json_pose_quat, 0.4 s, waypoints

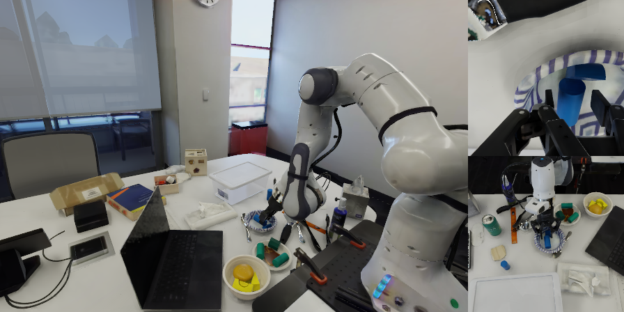R 513 -92 36, 41 4 -91, -12 99 -1, 45. Camera -69 565 673, 73 -58 -36, -61 -79 3
{"arm": {"position": [0.513, -0.092, 0.036], "rotation": [0.208, -0.061, 0.976, 0.008], "gripper": 0.045}}

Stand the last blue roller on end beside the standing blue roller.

{"arm": {"position": [0.520, -0.090, 0.025], "rotation": [0.206, -0.067, 0.976, 0.012]}}
